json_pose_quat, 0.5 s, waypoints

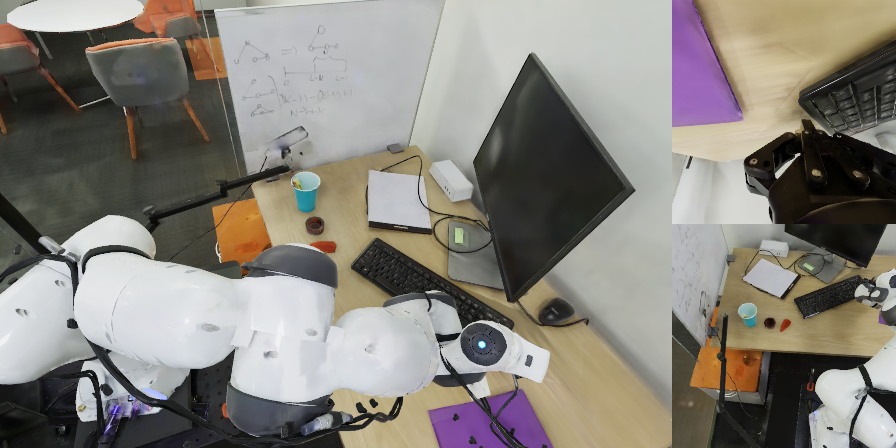R 807 -196 27, 63 7 -77, 5 99 13, 3. Camera 265 -341 821, 24 62 -74, 95 -31 4
{"arm": {"position": [0.807, -0.196, 0.027], "rotation": [0.333, 0.045, 0.940, 0.051], "gripper": 0.003}}

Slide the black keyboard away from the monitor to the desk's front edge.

{"arm": {"position": [0.802, -0.168, 0.023], "rotation": [0.332, 0.040, 0.941, 0.057], "gripper": 0.004}}
